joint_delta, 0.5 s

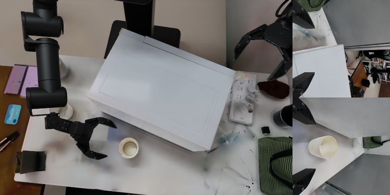R joints -38 -11 31 -58 3 6 66, 544 45 95, 7 85 -52, 100 -8 1, 108. L joints 43 30 82 -150 40 67 -60, 271 432 350, 75 -31 -58, -40 -92 -2, 108. Camera 561 173 915, -27 -5 -96, -20 98 0

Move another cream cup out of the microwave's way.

R407605582768467370426496
